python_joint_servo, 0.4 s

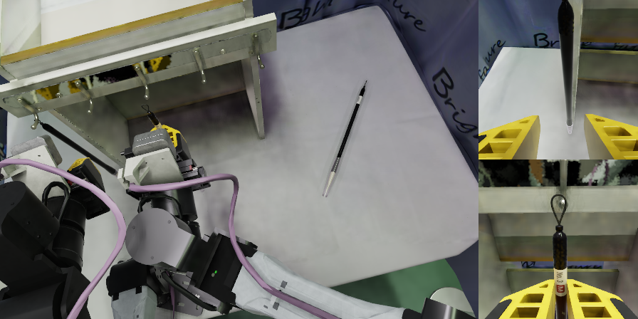R joints 78 97 63 32 52 1, 226 194 281, 90 43 -2, 43 -90 1, 8. L joints 28 23 48 -54 -7 -1, 153 333 259, 72 51 -48, 56 -83 -4, 32. Camera 60 -6 719, 31 17 -93, 20 -97 -11
right.servo_j([1.362, 1.693, 1.094, 0.567, 0.916, 0.010])
right.gripper.move(0.008)
left.servo_j([0.489, 0.409, 0.839, -0.937, -0.115, -0.012])
left.gripper.move(0.032)

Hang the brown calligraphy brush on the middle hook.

right.servo_j([1.351, 1.712, 1.109, 0.569, 0.913, 0.003])
right.gripper.move(0.000)
